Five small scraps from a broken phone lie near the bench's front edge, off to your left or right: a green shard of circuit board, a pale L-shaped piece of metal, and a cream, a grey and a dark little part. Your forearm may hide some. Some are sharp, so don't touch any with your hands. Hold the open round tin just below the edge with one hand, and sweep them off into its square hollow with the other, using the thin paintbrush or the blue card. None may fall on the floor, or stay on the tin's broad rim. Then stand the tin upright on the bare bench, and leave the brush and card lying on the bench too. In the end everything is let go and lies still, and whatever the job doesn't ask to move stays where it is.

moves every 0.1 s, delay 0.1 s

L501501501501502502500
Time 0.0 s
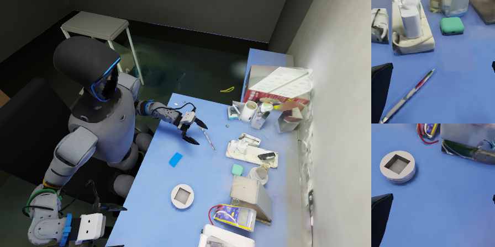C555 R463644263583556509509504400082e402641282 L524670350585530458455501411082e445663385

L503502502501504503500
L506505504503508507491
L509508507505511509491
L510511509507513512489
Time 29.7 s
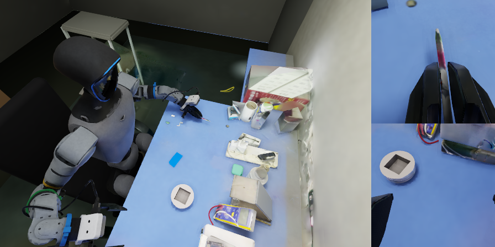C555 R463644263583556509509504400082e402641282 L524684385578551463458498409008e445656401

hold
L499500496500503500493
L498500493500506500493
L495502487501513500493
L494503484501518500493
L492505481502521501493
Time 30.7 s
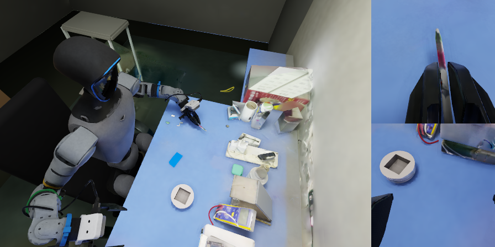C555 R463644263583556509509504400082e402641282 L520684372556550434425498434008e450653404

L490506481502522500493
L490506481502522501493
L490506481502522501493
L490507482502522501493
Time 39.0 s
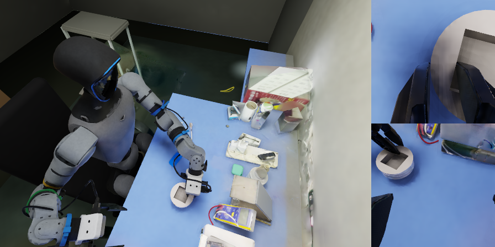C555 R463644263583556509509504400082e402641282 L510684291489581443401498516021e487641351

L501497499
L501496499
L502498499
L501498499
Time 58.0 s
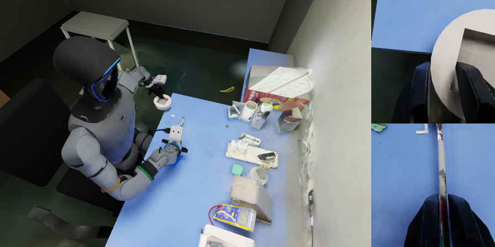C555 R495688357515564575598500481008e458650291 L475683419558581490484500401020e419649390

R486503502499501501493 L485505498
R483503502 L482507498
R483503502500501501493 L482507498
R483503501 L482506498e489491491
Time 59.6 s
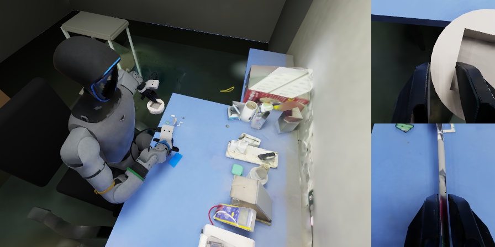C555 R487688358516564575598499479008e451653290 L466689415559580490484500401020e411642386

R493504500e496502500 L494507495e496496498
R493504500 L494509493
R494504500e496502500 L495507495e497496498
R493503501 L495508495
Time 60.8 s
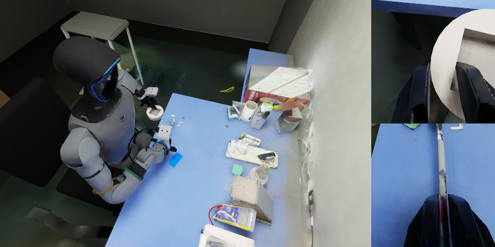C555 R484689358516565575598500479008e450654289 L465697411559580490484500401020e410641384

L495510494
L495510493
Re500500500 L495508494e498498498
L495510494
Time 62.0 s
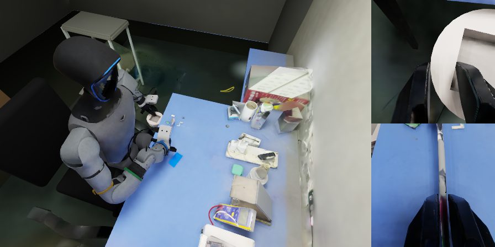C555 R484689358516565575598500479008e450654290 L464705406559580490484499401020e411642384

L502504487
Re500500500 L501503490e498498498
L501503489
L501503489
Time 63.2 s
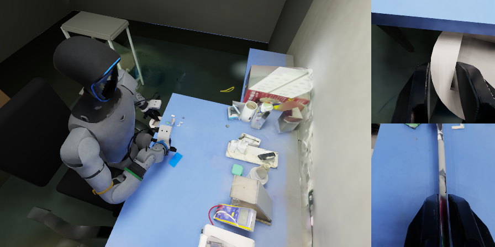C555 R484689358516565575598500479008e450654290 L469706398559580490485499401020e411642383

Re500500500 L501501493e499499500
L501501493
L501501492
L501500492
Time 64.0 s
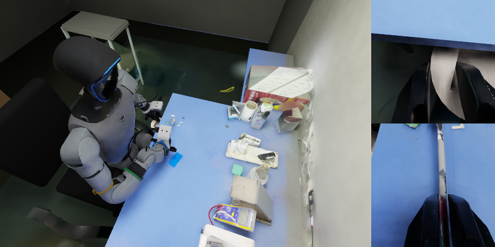C555 R484689358516565575598500479008e450654290 L471705396558581491484500401020e411643383

L501500492
L501501493
L501501493
L501501492
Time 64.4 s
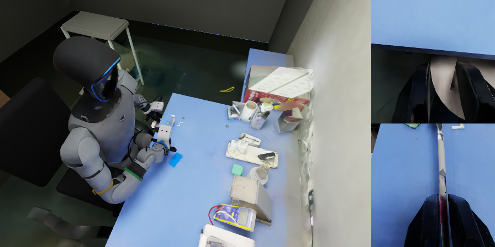C555 R484689358516565575598500479008e450654290 L472705395558581490485499401020e412643383

L501500492
Re500500500 L500500493e499499500
L500501493
L501501493
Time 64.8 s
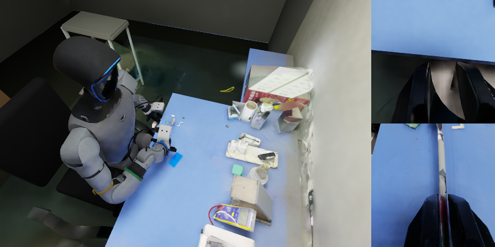C555 R484689358516565575598500479008e450654290 L473705395558581491484501401020e412644383

L500500494
L500500494
L500500494
L500500494
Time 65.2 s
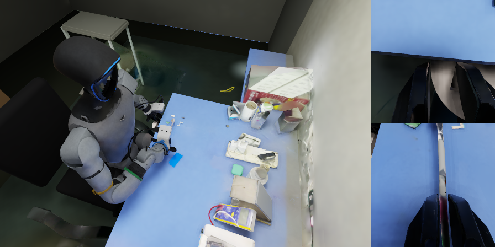C555 R484689358516565575598500479008e450654290 L473705394558581491485500401020e412644383

L500500494
L500499495
L501499497
L501499498
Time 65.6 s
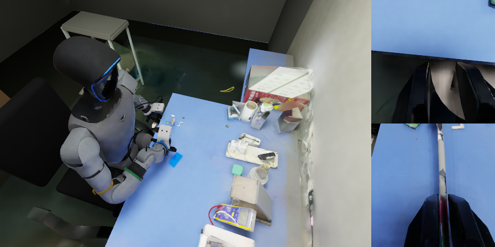C555 R484689358516565575598500479008e450654290 L472705394558581491485500401020e412644383

L501500498
L501500498
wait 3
R499506501
R499511501
R499514502
R500510501
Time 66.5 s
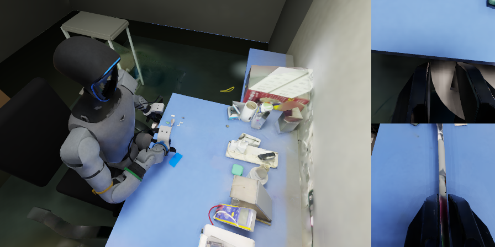C555 R484692359516564575598501479008e449654290 L472705393558581491485499401020e412644383

R500509501499499500493
R500510500
R498508500496500501493
R497505499494500501493
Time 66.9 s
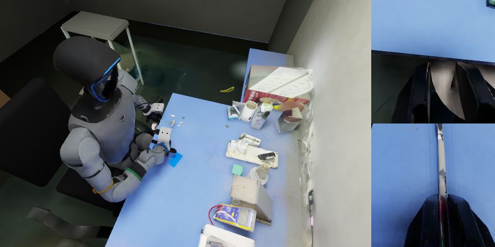C555 R484694360515564575598500480008e449655291 L472705393558581491485499401020e412644383

R493505498493500502493
R491504498495500501493
R492504497496500501493
R492504498497499501493
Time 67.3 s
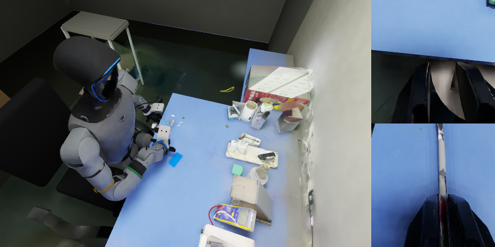C555 R482694360515567572598500479008e449655292 L472705393558581491485499401020e412644383

R493504498
R492504498
R492504498
R492504498498499501493
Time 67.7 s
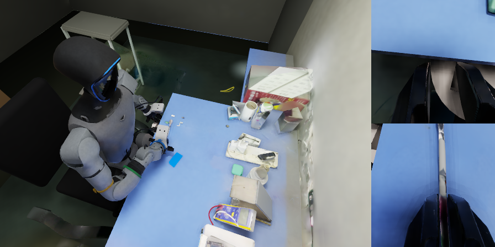C555 R480694360515568572598500480008e449655292 L472705393558581491485499401020e412644383

R493504498
R493504498
R492504498498499501493
R492504498
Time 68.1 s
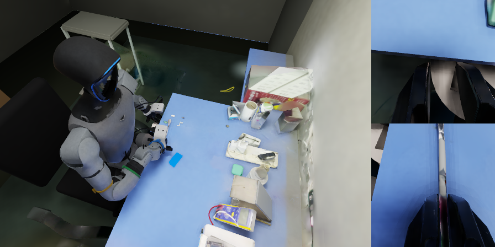C555 R479694361514568572598500481008e448655292 L472705393558581491485499401020e412644383

R493504498
R493504497498499501493
R492504498
R494504497
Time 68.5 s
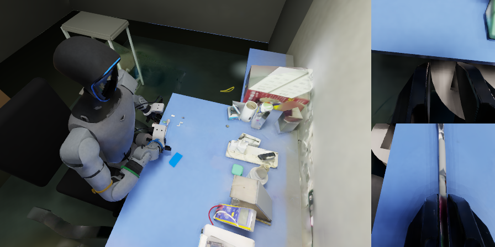C555 R477694361513568572598500482008e447655292 L472705393558581491485499401020e412644383

R494504497
R493504498498499501493
R493504498
R495504498
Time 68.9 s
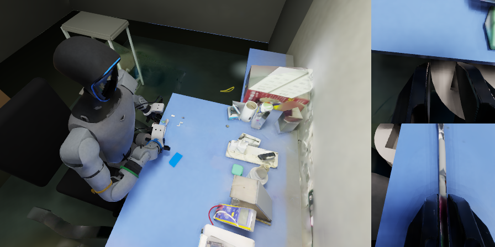C555 R476694361513568572598500483008e447656291 L472705393558581491485499401020e412644383

R496504497
R497504497
R497504497
R497504497
R497504497
R497503497
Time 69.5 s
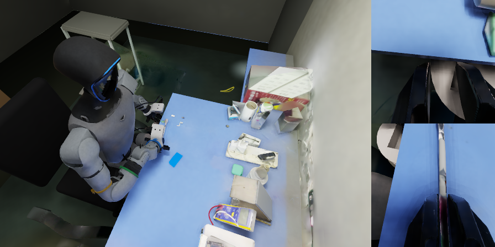C555 R476694361513568572599499483008e447656291 L472706393558581491485499401020e412644383

R498503497
R499502498
R499502499
R499502499
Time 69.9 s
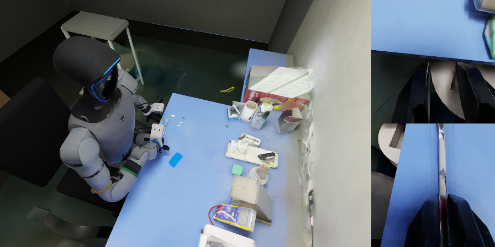C555 R475694361513568572599500483008e447656291 L472706393558581491485499401020e412643383

R500502499
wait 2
R499502499
hold
L497500505
L494500510
L492500515
L490500519
R496501500500499500493 L490501517502498502490
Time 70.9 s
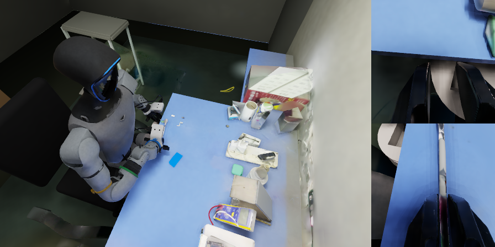C555 R475694361513568572599500483008e447656291 L473705395560579488483498402020e411643384

R493501500 L489502512502497503490
R490501501 L490502510502497504490
R487501502500498501493 L490502509501497504490
R487501501 L490502509501497504490
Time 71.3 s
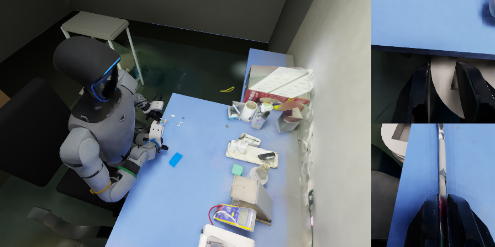C555 R473694362512568573599499484008e446656291 L472705396560579488483498401020e411643384

R488501501499498501493 L491502509502498504490
R491501501 L493502506501498503490
R494501500 L495502504
R496496500501499500493 L497501503
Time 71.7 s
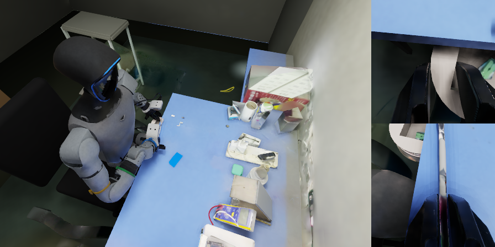C555 R470694362511568572599500485008e445656291 L471705398559580490485499401020e411642385

R497491500503499500493 L498501501
R502487500504501499493 L498501501
R508483500505502499493
R513480501507503498493
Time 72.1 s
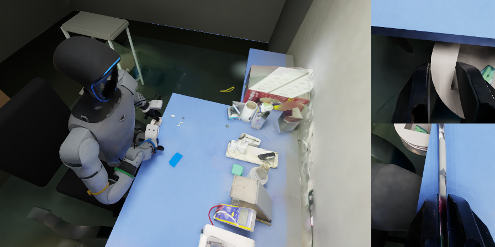C555 R469694359510570571599501485008e444656289 L470705398558581490485499401020e411642385

R512479504508502497493
R515481505507503496493
R518484504506503496493
R520487503506504497493
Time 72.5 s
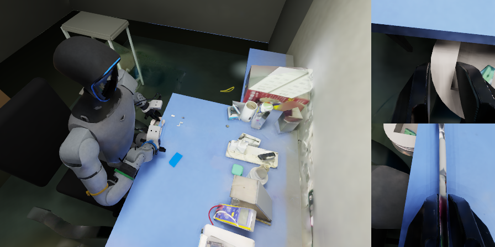C555 R473691358513568572598502481008e444655288 L470705398558581490485499401020e411642385

R521489502505504497493
R522489502505504497493
R522488502505504496493
R522488502505504496493
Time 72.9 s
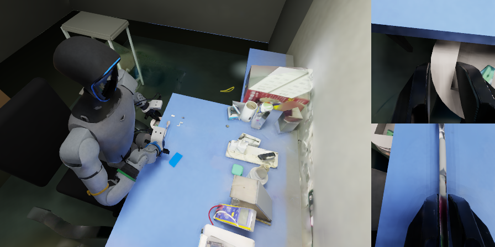C555 R478692356517568571597502475008e445655288 L470705398558581490485499401020e411642385

R522488503505504496493
R522489502505504497493
R522490502505504497493
R523490501504505496493
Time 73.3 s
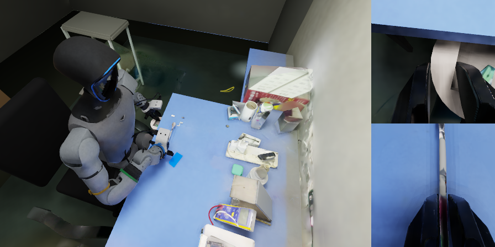C555 R484692354521568570595502470008e446655289 L470705398558581490485499401020e411642385

R523490502504505496493
R522490502504504496493
R520494502504503496493
R518498503504503496493
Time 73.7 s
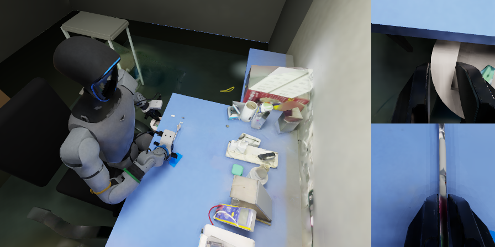C555 R489693352524569569594502465008e448655290 L470705398558581490485499401020e411642385

R516499504504502496493
R513500505503501496493
R510503503502501497493
R506503502498501498493
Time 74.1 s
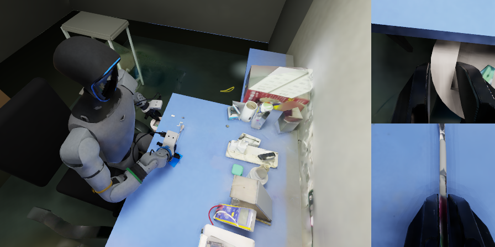C555 R492694354526565571593502464008e449655291 L470705398558581490485499401020e411642385

R502502500495501500493
R496502501494501501493
R491501504496501501493
R488501505
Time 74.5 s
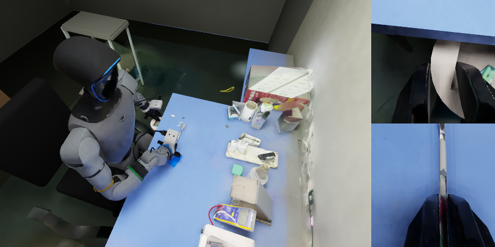C555 R492694355528568568593500463008e449655292 L470705398558581490485499401020e411642385

R484501506
R483501507
R484501507
R486501507499498500493
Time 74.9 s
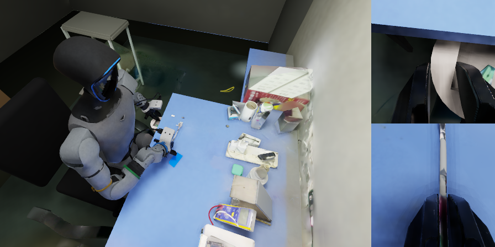C555 R487694357528568568593499462008e447656293 L470705398558581490485499401020e411642385

R487501508499497500493
R488501508500496501493
R489501508500496501493
R491501506e495503504
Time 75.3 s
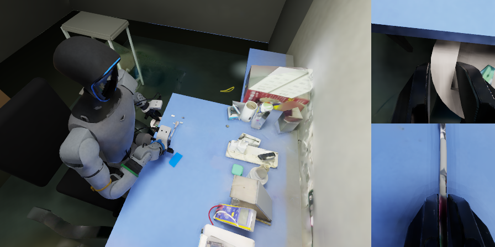C555 R484694359526568568594499465008e446657294 L470705398558581490485499401020e411642385

R491501505500496501493e495502503
R491501503500496501493
R491501502500496500493
R491501503500496500493
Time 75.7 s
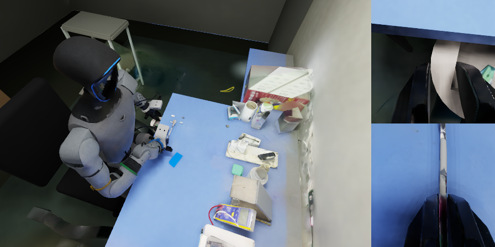C555 R481694361523568569595499469008e445657295 L470705398558581490485499401020e411642385

R491501504500495501493
R492501503500496501493
R493501502500496501493
R493501502500497501493
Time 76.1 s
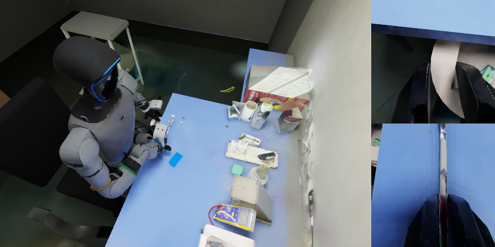C555 R479694362520568570596499473008e445657294 L470705398558581490485499401020e411642385

R493501502500496501493
R493501501500496501493
R493501501500496500493
R493501501500497500493
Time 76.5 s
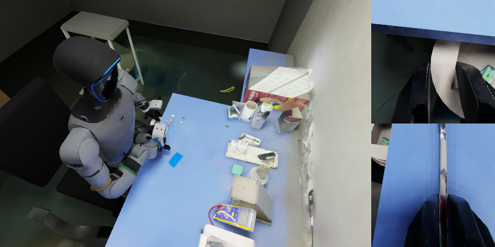C555 R478694362518568571597499477008e445657294 L470705398558581490485499401020e411642385

R493501501499497501493
R493501501499497501493
R494501501499497501493
R494501501500497501493
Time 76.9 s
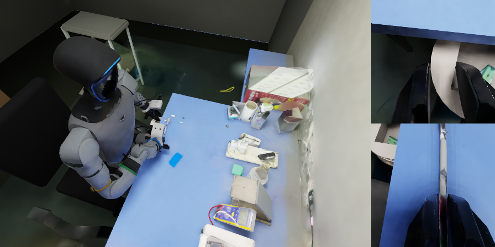C555 R476694363516568572598499479008e445657294 L470705398558581490485499401020e411642385

R494501501500497500493
R495501500
R496501500
R497501500
